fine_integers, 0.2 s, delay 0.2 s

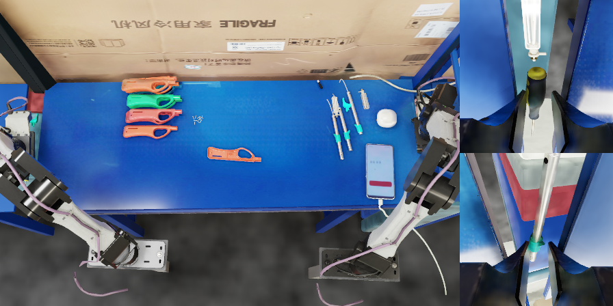R 329 -525 -20, 5 -31 -95, 7 -95 32, 21. L 235 619 -9, 20 3 -98, 6 -100 -2, 30. Camera -79 32 1326, 27 1 -96, 5 -100 0
32923,-52457,-2026,28191,1046,494,2114,23508,61876,-856,-31006,-982,-3125,3005

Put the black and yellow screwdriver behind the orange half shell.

33815,-52180,-2328,28366,1112,900,2048,23551,62019,-1421,-30743,-929,-3199,2958
